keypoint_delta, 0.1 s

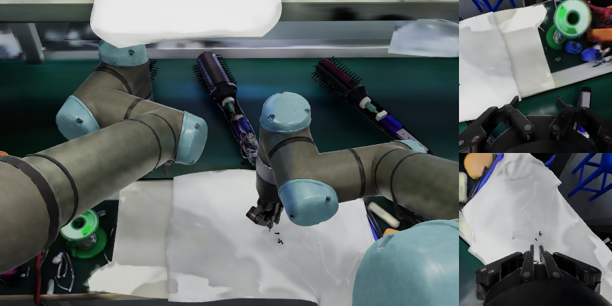R 93 842 501, 0 100 -1, -69 -1 -72, 14. L -168 818 618, -1 100 0, -96 -1 27, 87. Camera 880, 1 78 62, 100 -1 0

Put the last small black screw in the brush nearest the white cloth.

R502502497498499497504499503 L500500500496500501505500499
